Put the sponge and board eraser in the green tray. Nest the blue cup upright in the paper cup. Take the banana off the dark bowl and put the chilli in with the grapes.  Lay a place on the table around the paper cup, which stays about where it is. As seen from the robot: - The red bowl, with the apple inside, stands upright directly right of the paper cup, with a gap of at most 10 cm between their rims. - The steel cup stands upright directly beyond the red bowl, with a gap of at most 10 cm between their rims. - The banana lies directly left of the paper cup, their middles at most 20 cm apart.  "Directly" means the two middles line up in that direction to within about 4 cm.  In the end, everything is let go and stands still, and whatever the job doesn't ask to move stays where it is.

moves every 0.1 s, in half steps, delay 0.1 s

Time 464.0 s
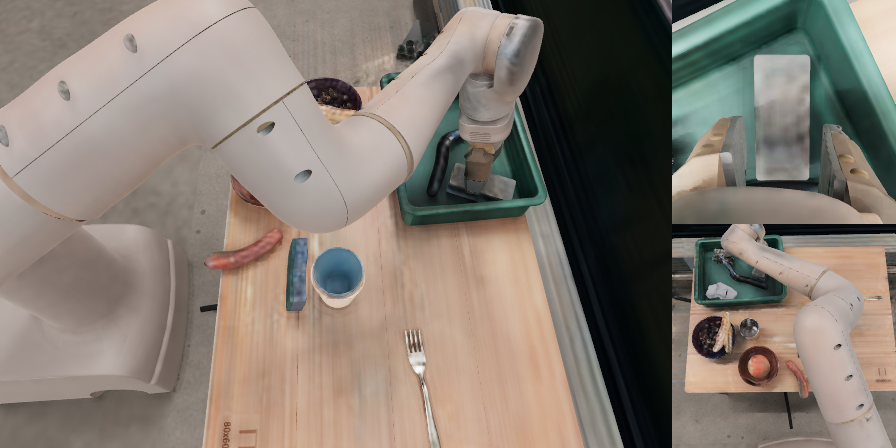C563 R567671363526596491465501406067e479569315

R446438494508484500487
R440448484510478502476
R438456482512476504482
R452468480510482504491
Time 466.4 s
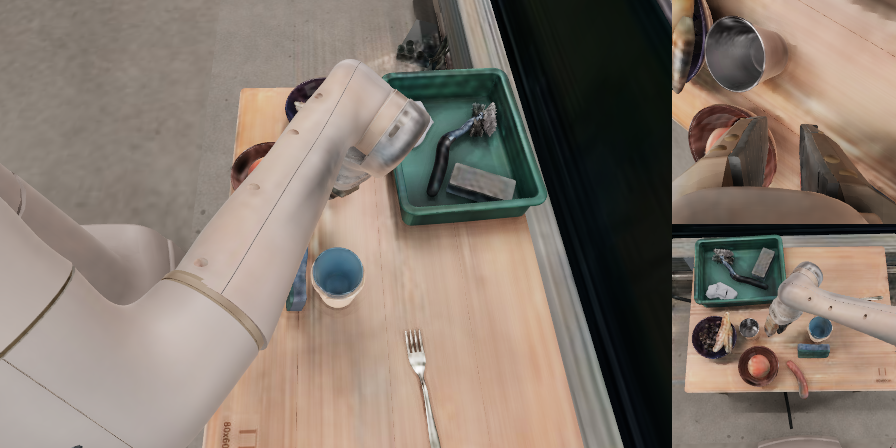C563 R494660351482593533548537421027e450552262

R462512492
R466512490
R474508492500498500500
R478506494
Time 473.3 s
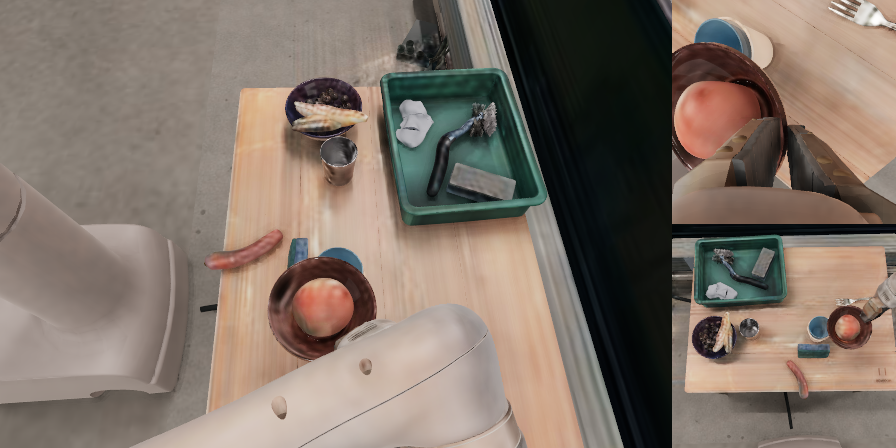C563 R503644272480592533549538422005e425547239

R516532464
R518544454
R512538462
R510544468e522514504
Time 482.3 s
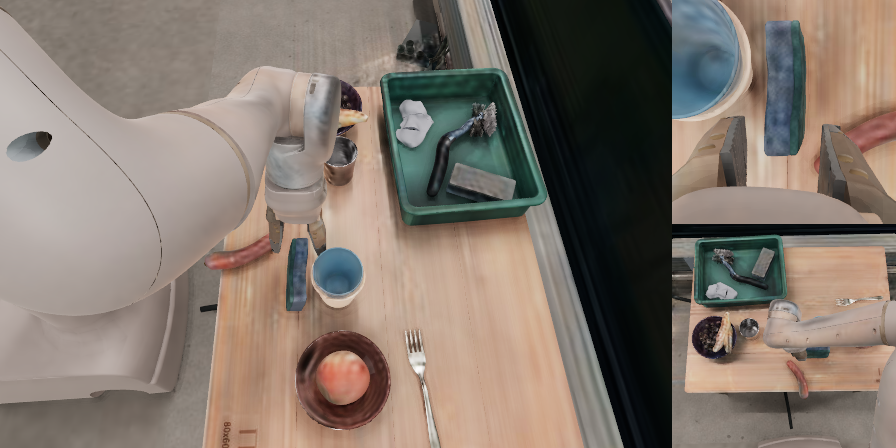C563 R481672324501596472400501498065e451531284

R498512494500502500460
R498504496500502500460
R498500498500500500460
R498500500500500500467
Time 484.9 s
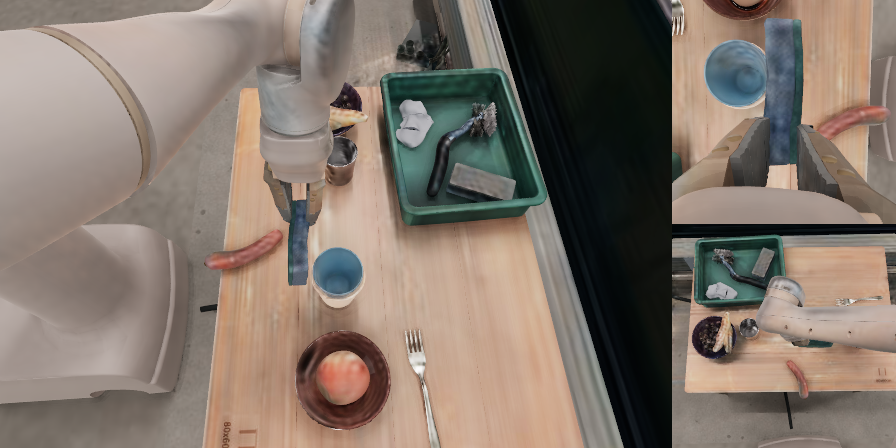C563 R484641326502596472400501496020e437519281

R560486542500478500490
R550494540500480500490
R550500540500478500490
R558502542500474500490
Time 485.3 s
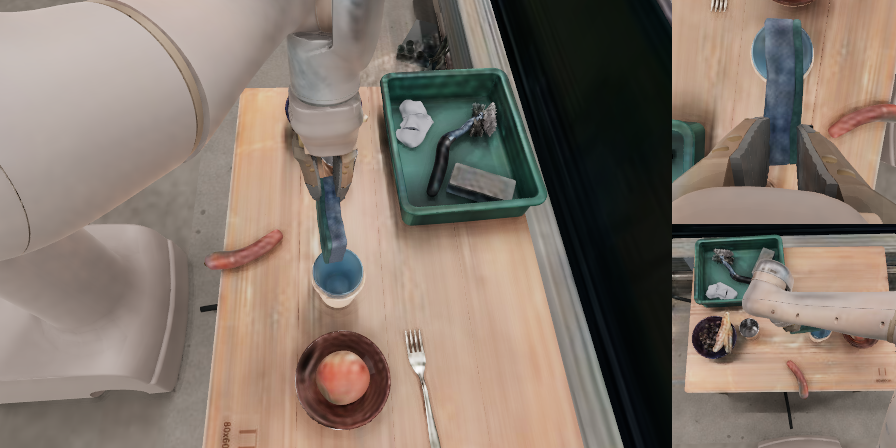C563 R495637333506596473402501481020e442521286

R550504538500476500490
R550508538500476500490
R556510540500474500490
R550512538500476500490
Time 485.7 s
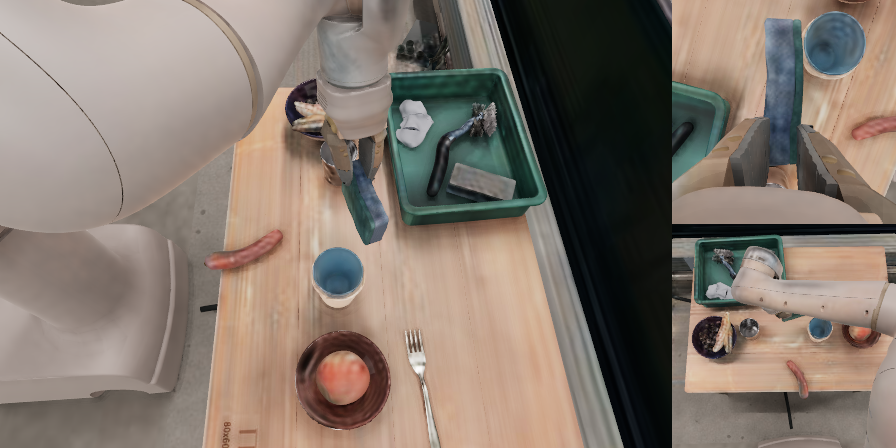C563 R507638340511596475407501463019e448524291

R548514538498476500490e528512540
R554516540498472500490e530514544
R550514544500474500490
R550516542500476500490
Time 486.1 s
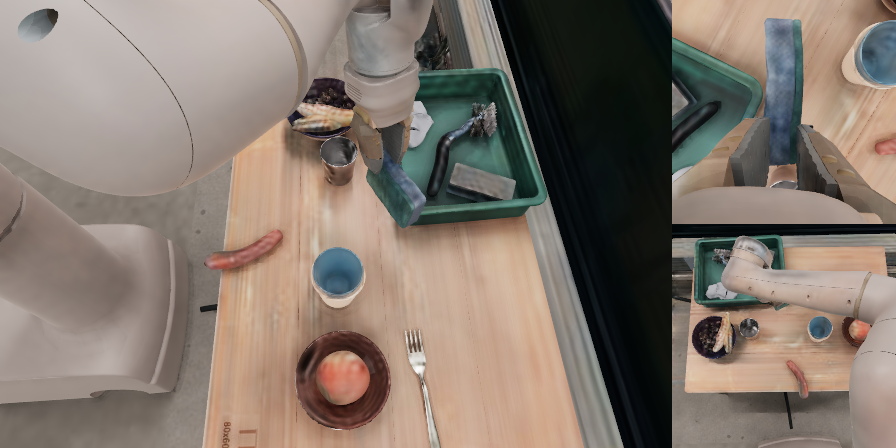C563 R517640347516596477416501446019e454528298

R556520540500474500490
R548520538500476500490
R548522538500476500490
R554522540500472500490
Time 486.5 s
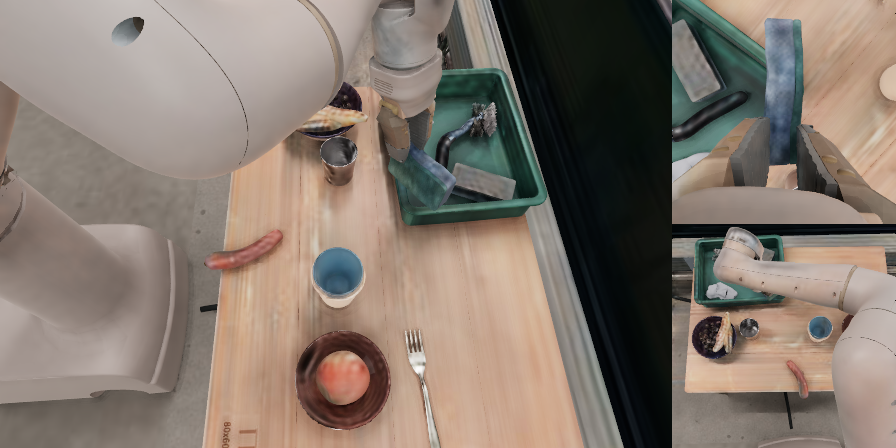C563 R529643355520596481429501429019e460533305

R548522536500476500490
R548526536500476500490
R554528540500474500490
R546526536500478500490
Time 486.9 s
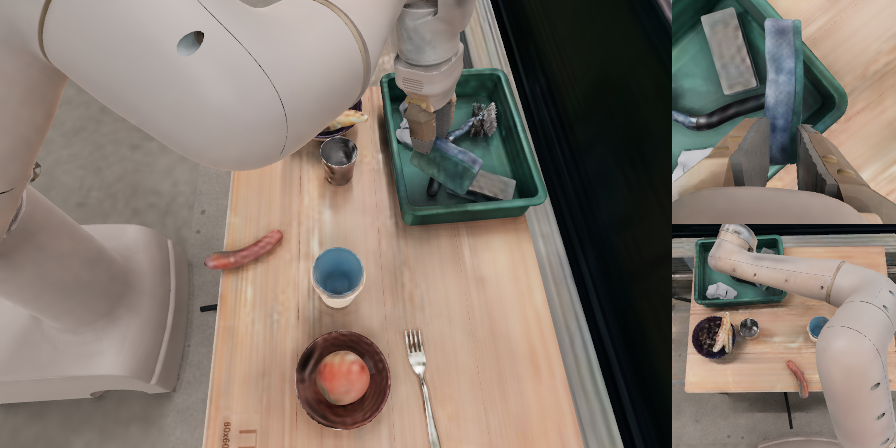C563 R541646363523596486444501417019e465539310

R546530536500476500490
R552532538498472498490
R546532534498476498490
R544536536500480500490
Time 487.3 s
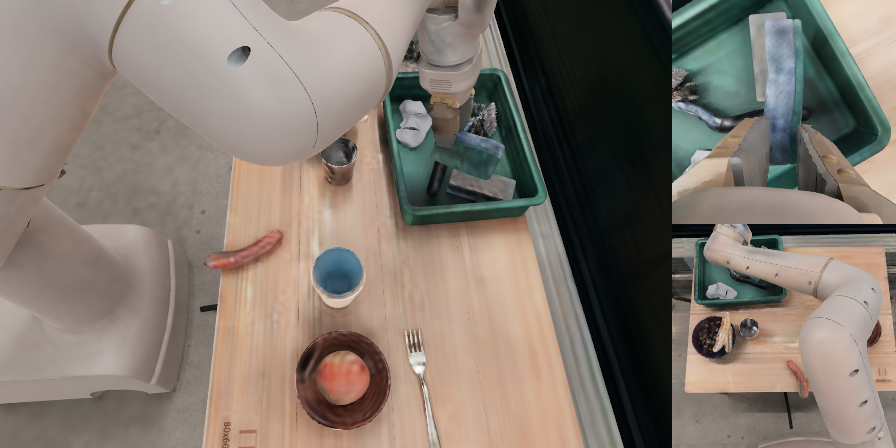C563 R550651369526596489459501409019e469545316

R550540536500480500490
R548544536500480502490
R538548534500486502490
R530548526498494500490
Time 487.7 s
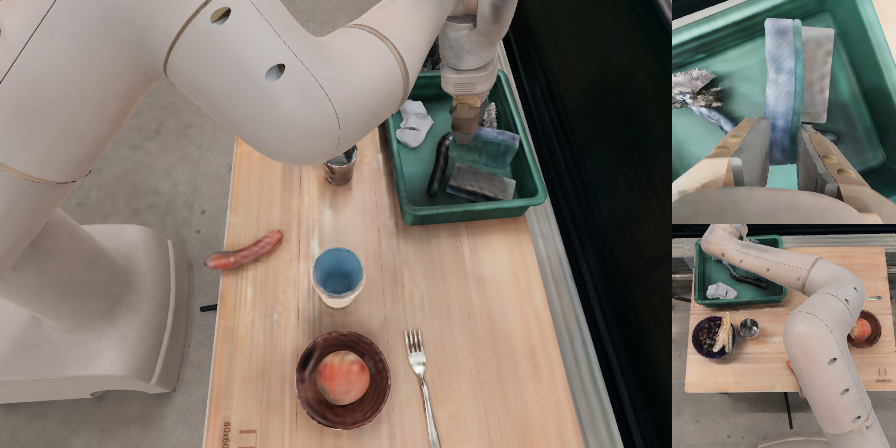C563 R560657375527596494472501404019e474553322

R522542522498496500490
R514538514
R506534508
R502528502
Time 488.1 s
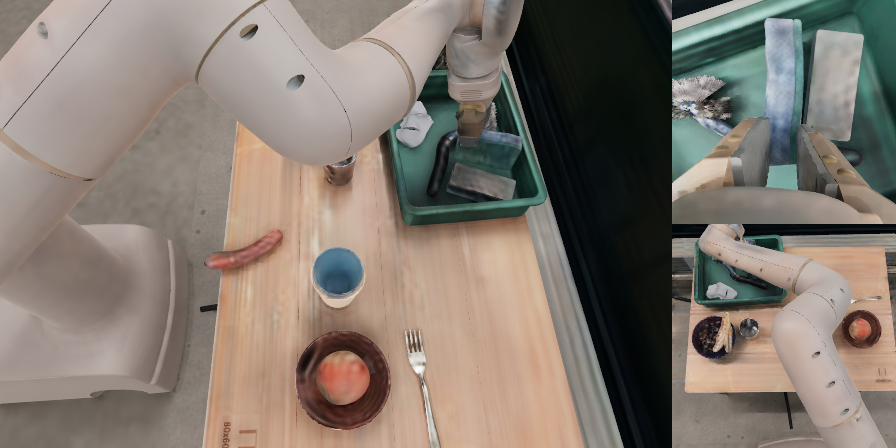C563 R564664379527596494475501403019e477560327

R502522502
R502518500
R502516502
R504516502
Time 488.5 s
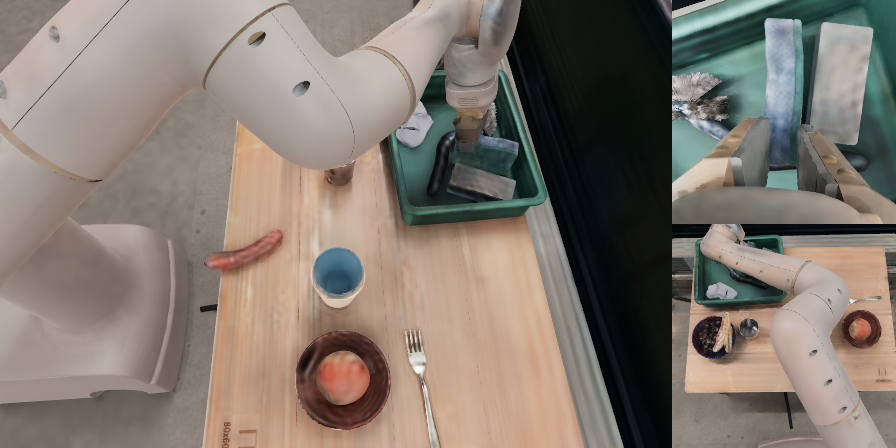C563 R564668379527596494475501403019e478563328

R504516502
R502512500
R502506500500498500525
R502504500500498500525
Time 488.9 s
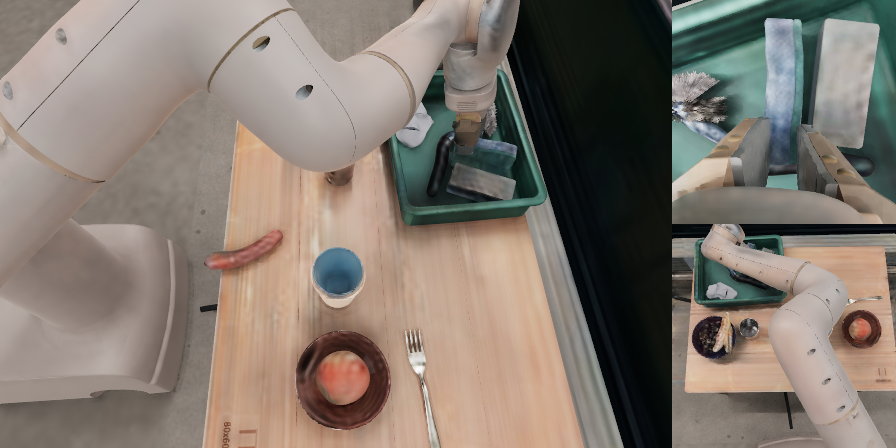C563 R564671379527596494475501403022e478564329

R502502500500500500519
hold
hold
hold
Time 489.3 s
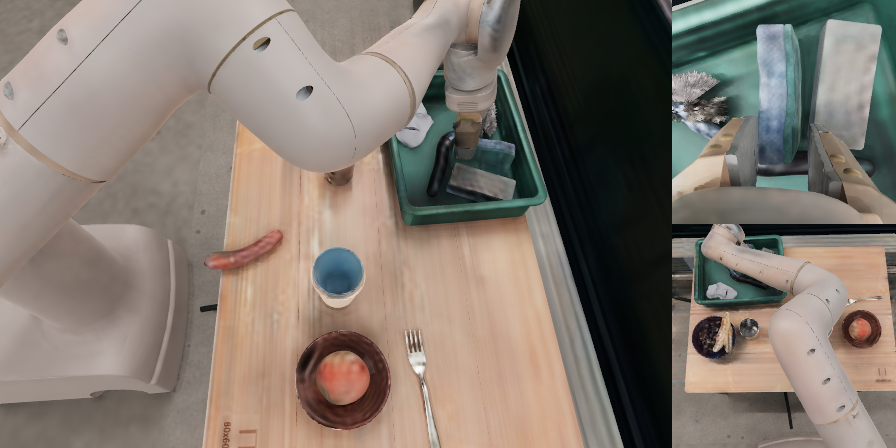C563 R565671379527596494475501403043e478563328

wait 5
R494478502
R486456504
R478446504
R470450504500502500500
R458456498502512502520
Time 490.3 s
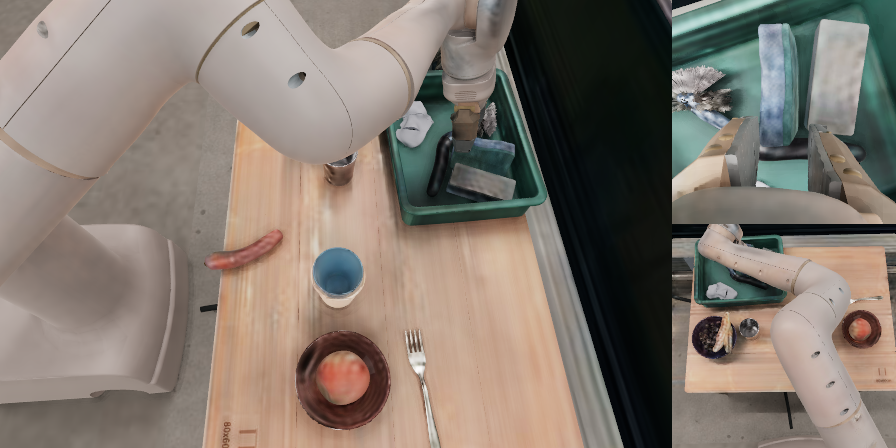C563 R560663380527596493475500403043e476558327

R446460496504518506520
R440468492504524510540
R438472492504530510532
R436480492504532510540
